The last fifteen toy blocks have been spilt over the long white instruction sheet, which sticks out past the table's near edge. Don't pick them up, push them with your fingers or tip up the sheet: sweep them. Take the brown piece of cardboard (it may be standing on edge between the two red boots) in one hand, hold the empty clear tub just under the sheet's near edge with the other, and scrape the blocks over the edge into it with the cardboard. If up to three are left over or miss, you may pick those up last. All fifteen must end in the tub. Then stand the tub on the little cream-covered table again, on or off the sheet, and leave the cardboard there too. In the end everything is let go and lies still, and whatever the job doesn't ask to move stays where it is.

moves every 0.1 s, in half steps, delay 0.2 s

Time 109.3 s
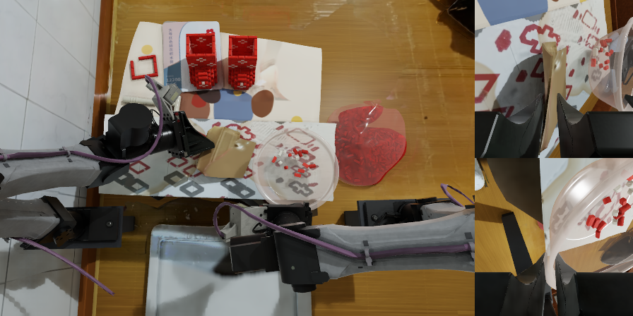C579 R533666260503592540501460592008 L485671295581547535557423472014

R521488592500492500492 L500514502502500500508
R522488590500492500492 L491516496500500502509
R522488590500492500492 L483512492500500500505
R522490590500492498492 L468502487
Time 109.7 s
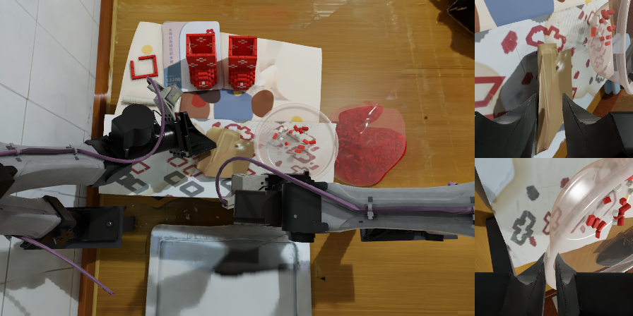C579 R534667275503592539502461592008 L485673295581547535557423472028

R522490589500492498492 L455496480
R521490586498492498492 L454476478
R521492586498492498492 L459458479505506495500
R516496579498492500492 L475440484507508495500
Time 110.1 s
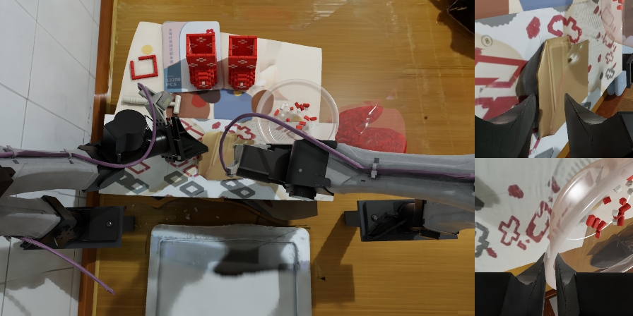C579 R536667289503592540502460592008 L479676293579550537560423476030

R508498567496492501492 L486432489507508495500
R504500550494492501492 L497432493509508494500
R498508538494492501492 L506432501510508492500
R493512531495494503492 L511436506510508492500
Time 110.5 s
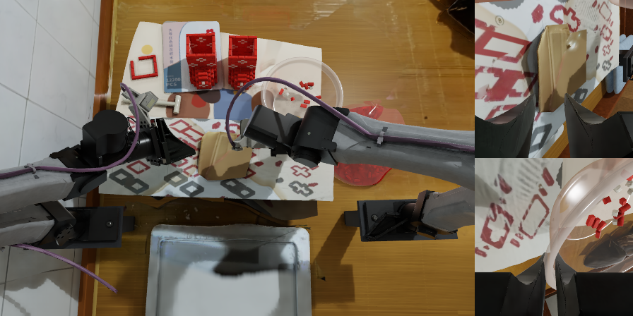C579 R539667302504591541501459591008 L472670291578551537561424478030

R493512525495494503492 L512436509512508492500
R496510520495496503492 L512440509512508490500
R495510515495496505492 L512450509512508490500
R496512511495498505492 L513460507510506492500
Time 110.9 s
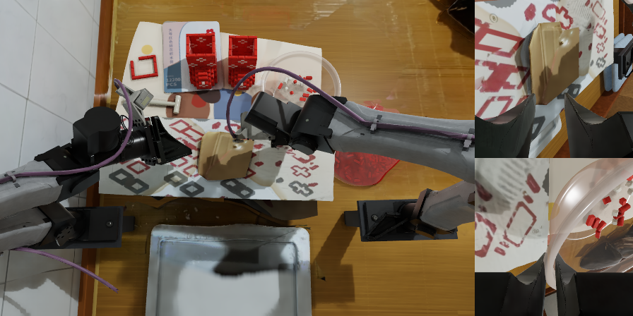C579 R539669307504591540498460591008 L471666290578552536561424478030

R498514508495498503492 L513466505508506493500
R503518507494500501492 L513464505508506493500
R503518505494500501492 L515464507509506494500
R505514503494500501492 L515462507510506492500
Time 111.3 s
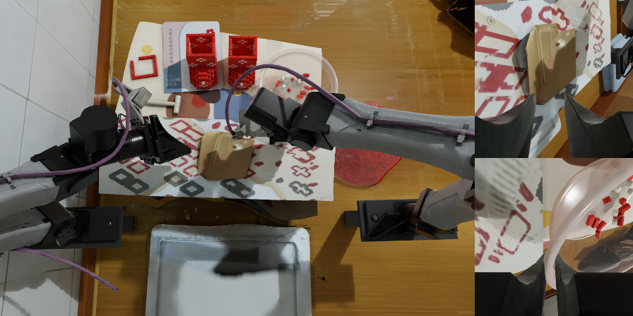C579 R538670309503591541498459591008 L471665290578551536561424477030

R504508499495500503492 L513470505508506493500
R504506499495500503492 L506484499505506497500
R505506497493500503492 L504494499
R507506495494500501492
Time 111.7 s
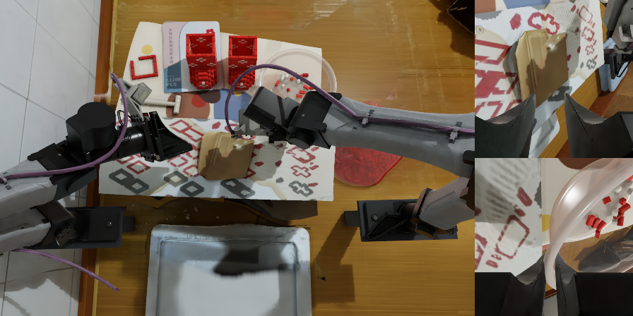C579 R538672310503591541498459591008 L473661291580548537558423474030

R507506495494500501492
R507504495
R505504495
R505502497
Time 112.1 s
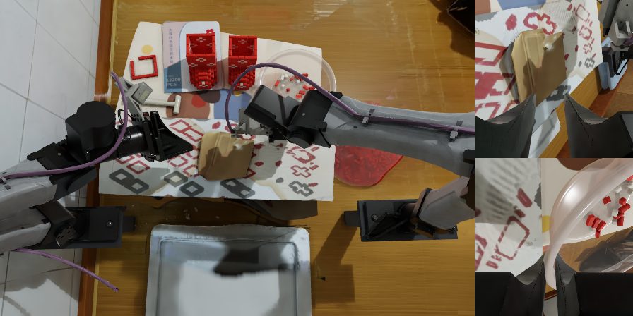C579 R538672310502592540499460592008 L473660291581547536557423472030

R505502497
R505502497
R505502497
R505500497
R505500497
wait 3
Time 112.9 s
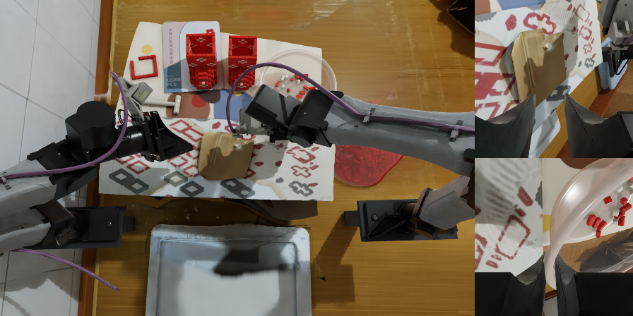C579 R539672310502592539499461592008 L473660291581547536557423472030

hold
R498500500500500500536
R498498500500500500536
R496496501502500502527
R493494505
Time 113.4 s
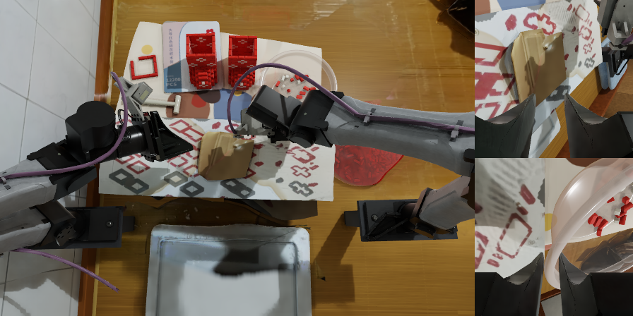C579 R539673309503593538498463593042 L473660291581547536557423472030

R493494505
R493494505
R495494505
R496486501
R497476495
R499454487502500500505
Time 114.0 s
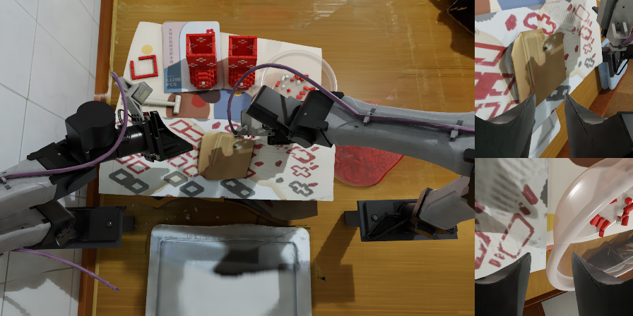C579 R539673309503593538498462593043 L473660291581547536557423472030

R498436479502500500505
R491424474505500507505
R488420469508500510500
R498426461506502509500
